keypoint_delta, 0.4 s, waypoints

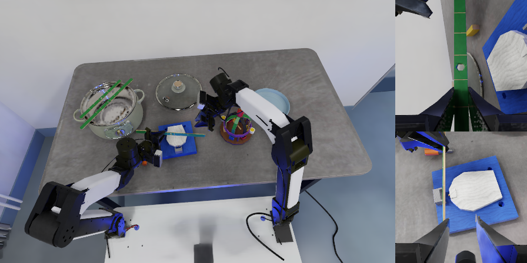R -18 738 466, -66 75 -9, 3 15 99, 26. L -155 763 432, 55 29 78, -13 96 -26, 13. Camera 891, -2 87 50, 100 2 0

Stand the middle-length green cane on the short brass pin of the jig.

R500504500501500501501500492 L515502519507478503505504493
